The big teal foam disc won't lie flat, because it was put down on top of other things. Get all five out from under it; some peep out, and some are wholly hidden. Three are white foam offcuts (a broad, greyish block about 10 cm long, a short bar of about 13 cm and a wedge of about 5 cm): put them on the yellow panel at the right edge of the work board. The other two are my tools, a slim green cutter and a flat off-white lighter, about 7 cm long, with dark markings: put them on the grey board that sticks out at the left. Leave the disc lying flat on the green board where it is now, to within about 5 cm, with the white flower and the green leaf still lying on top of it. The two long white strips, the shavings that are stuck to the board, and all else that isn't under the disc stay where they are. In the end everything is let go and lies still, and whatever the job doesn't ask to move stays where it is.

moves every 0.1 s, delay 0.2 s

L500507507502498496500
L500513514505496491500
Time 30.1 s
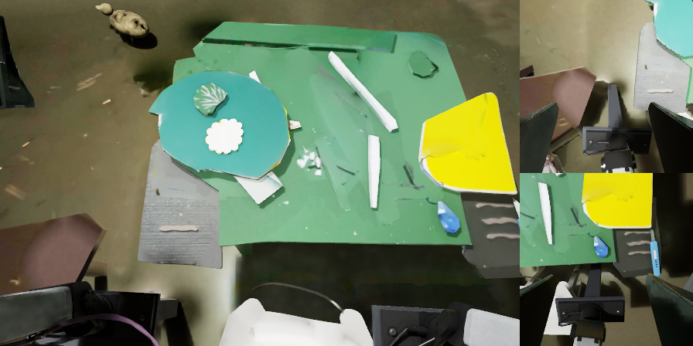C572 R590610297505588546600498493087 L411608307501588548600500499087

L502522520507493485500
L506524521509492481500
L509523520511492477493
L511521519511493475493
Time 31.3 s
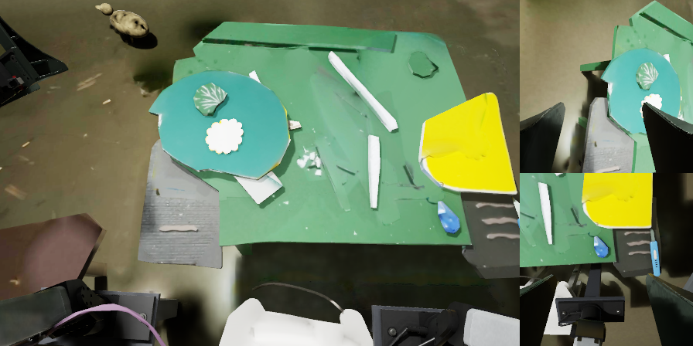C572 R590610297505588546600498493087 L410633334530558576583444510073

L519535512501504467495
L520534511500505467500
L520536508498507467495
L521537505497508467500
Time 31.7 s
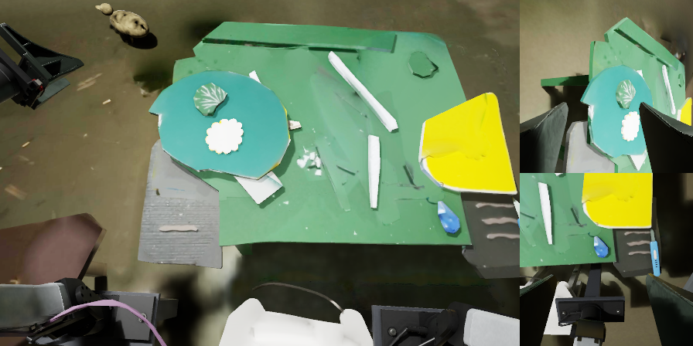C572 R590610297505588546600498493087 L413645343544541580564424504067

L522538502495510467495
L523539499493512467500
L523539497491515469494
L524538494490516471500
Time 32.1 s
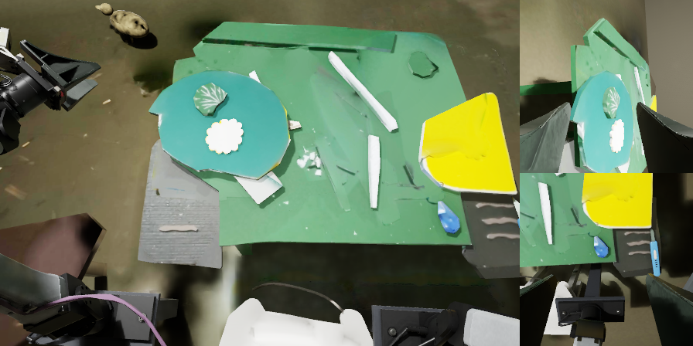C572 R590610297505588546600498493087 L417657349559523578541409495062

L518523493491513479500
L517516495491513482500
L516510500496513486500
L516514501497513488500
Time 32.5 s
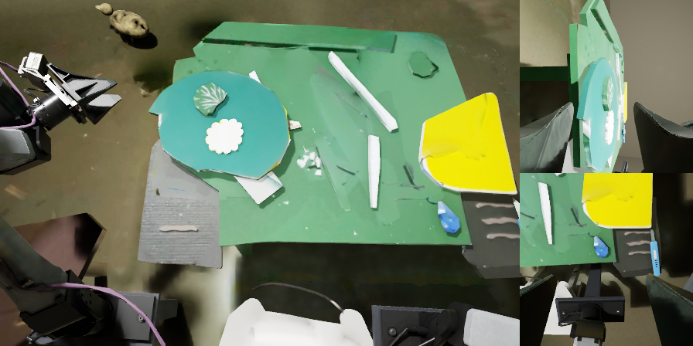C572 R590610297505588546600498493087 L421669347570514570519402500058

L516517498494513488500
L513509498496510491500
L511506499497509494494
L510505499497508495494
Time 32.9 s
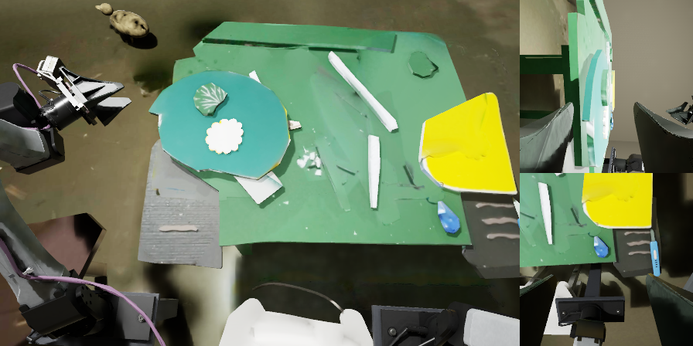C572 R590610297505588546600498493087 L424674348577507563509400501058

L510507500499507496500
L510509499499507496500
L509508499498506496500
L509508499498506497500
